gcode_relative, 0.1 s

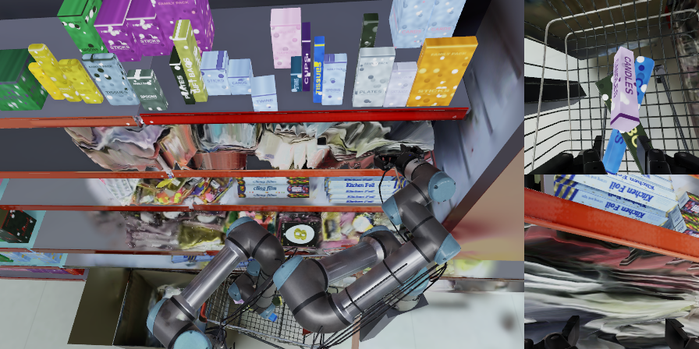R 370 -439 426, 83 -1 -56, 1 100 1, 88. L 268 172 -497, -19 15 -97, 82 -52 -24, 40. Camera -240 79 1556, 51 -6 -86, -29 -95 -10

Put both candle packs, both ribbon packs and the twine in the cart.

T1 G91 G1 X-2.3 Y3.3 Z2.7 A0.3 B1.0 C0.0 S87.6
T2 G91 G1 X1.5 Y3.1 Z5.2 A0.2 B0.2 C1.1 S62.5
